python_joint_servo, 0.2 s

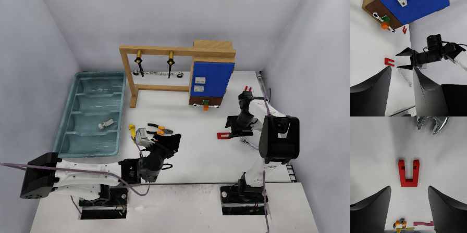R joints -4 99 63 -53 -1 86, 296 -285 50, 1 2 -100, -100 -1 -1, 58. L joints -82 68 34 20 -61 -73, 179 -5 233, 93 -34 -11, -8 -49 87, 35. Camera -167 10 942, 53 -2 -85, -2 -100 1
right.servo_j([-0.064, 1.735, 1.099, -0.933, -0.022, 1.495])
right.gripper.move(0.058)
left.servo_j([-1.439, 1.184, 0.591, 0.352, -1.071, -1.266])
left.gripper.move(0.035)

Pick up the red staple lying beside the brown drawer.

right.servo_j([-0.064, 1.755, 1.057, -0.861, -0.022, 1.492])
right.gripper.move(0.059)
left.servo_j([-1.439, 1.184, 0.591, 0.350, -1.071, -1.267])
